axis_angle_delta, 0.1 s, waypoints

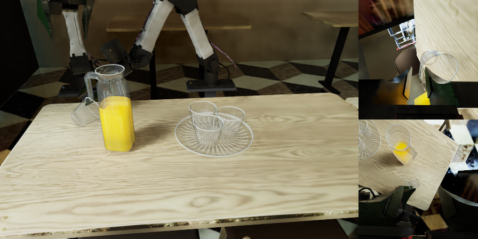R 286 -201 316, 69 20 -70, 41 -90 15, 86. L 230 -214 85, 39 -82 -43, 0 47 -88, 32. Camera 1065 38 500, -85 7 -53, 9 100 0

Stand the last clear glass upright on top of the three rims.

right position: -0.1 0.0 0.1; rotation: -0.56 -0.76 0.33 0.5; gripper: 8.7
left position: 0.1 0.0 -0.2; rotation: 0.93 -0.26 -0.26 0.2; gripper: 0.0
